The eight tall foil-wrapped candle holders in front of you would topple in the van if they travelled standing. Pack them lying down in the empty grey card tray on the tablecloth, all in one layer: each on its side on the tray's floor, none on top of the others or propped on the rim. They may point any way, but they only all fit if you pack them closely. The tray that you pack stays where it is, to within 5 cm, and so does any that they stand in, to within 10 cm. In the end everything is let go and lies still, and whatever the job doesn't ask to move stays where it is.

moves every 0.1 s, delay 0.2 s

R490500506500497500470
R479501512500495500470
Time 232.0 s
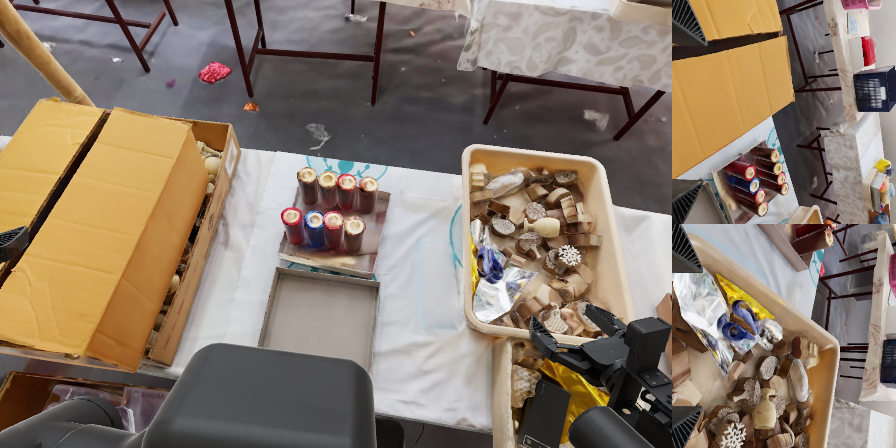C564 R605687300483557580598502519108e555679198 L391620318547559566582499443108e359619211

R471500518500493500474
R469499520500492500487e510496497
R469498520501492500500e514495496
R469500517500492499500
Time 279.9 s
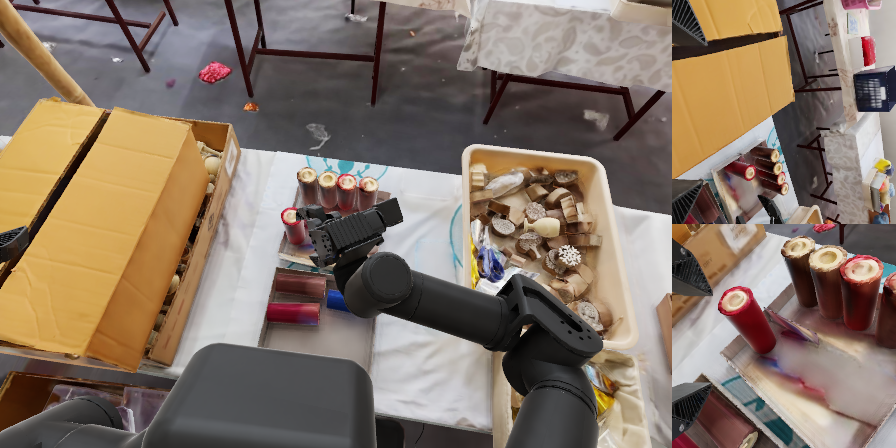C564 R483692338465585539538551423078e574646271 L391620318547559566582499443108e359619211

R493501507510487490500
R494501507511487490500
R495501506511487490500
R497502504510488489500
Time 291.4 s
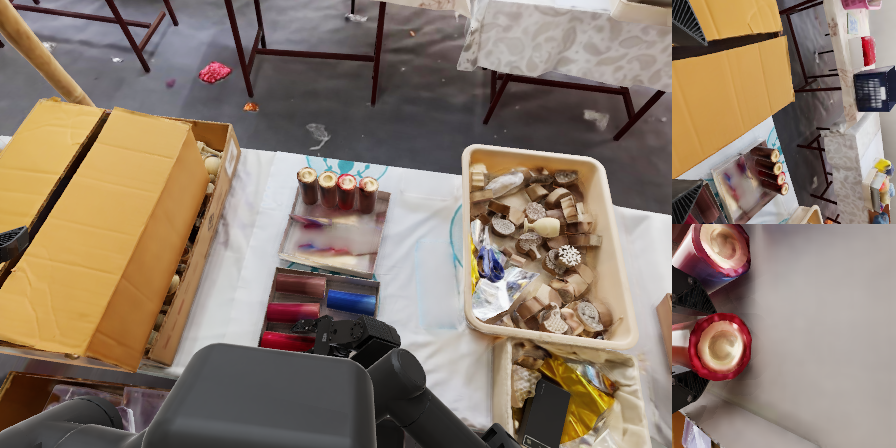C564 R474725287434574509486500401050e566678219 L391620318547559566582499443108e359619211

R492499502
R492500502
R495497507508500498500
R499494511516500497500
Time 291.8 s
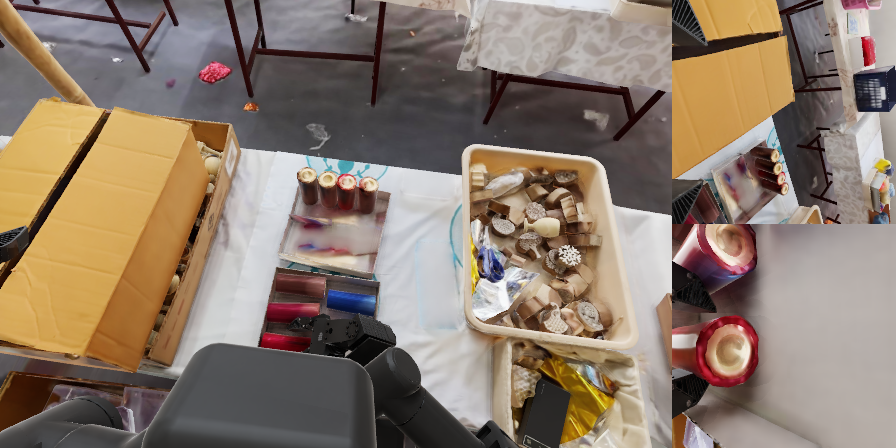C564 R472725287434574509486500401050e566678219 L391620318547559566582499443108e359619211

R502491514518499498500
R503492517518499498500
R504493519516500497500
R503494515513500497500
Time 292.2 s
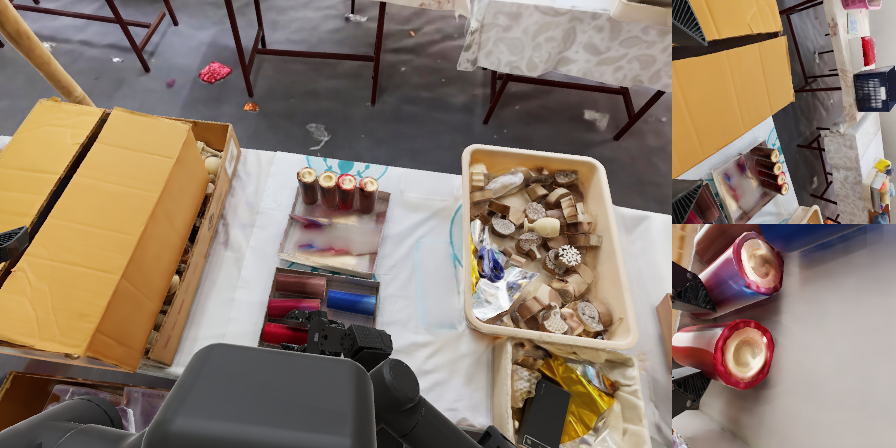C564 R472722295436572529486526404050e567677218 L391620318547559566582499443108e359619211

R501496512508499499500
R501499509e497501501
R503482504492500501500e490504512
R501462498484501502500
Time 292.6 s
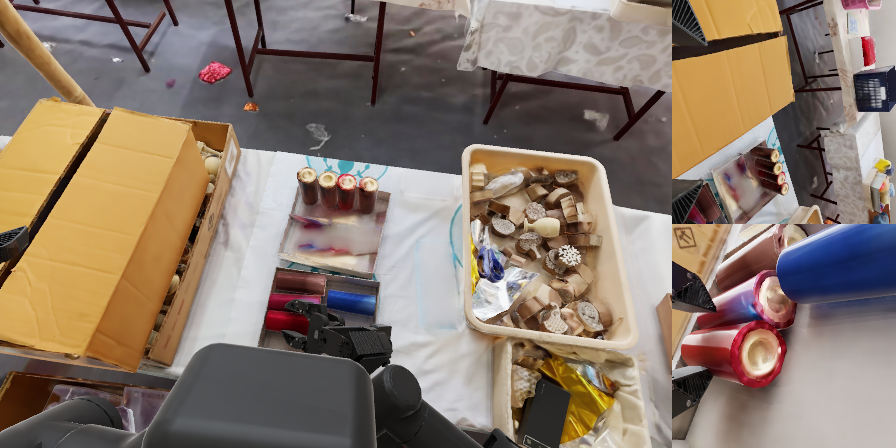C564 R473720300437569536488538408050e568677219 L391620318547559566582499443108e359619211

R505450515496498501529
R514455527506494498529
R522472530509492495521
R522481531510492495507
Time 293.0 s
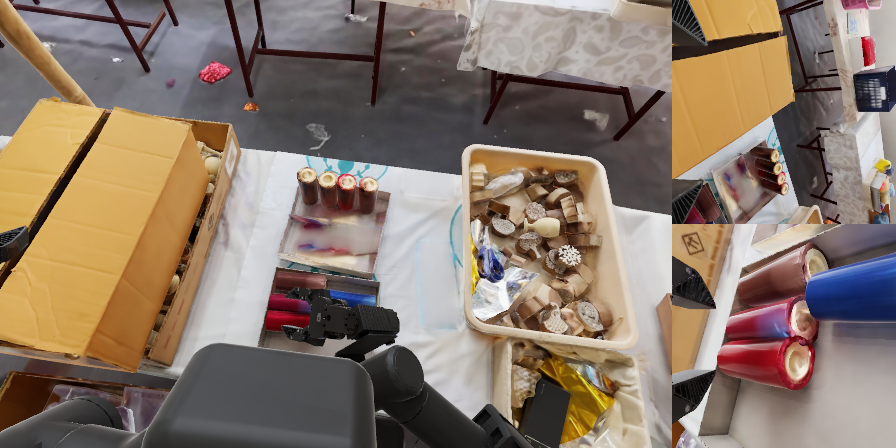C564 R476705303437573526492527404071e568676227 L391620318547559566582499443108e359619211

R524488530509493495500e514489513
R517492521506496497500e508494508
R518495521505495497500
R520494525507492496500
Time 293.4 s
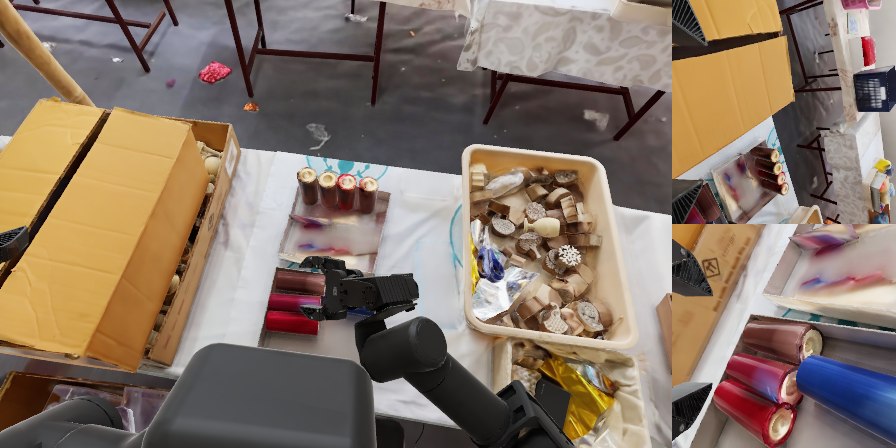C564 R483699313438573528503539408078e574672235 L391620318547559566582499443108e359619211

R527492533509493494500
R518495521505496496500
R518496521505496497500
R520496525507492496500
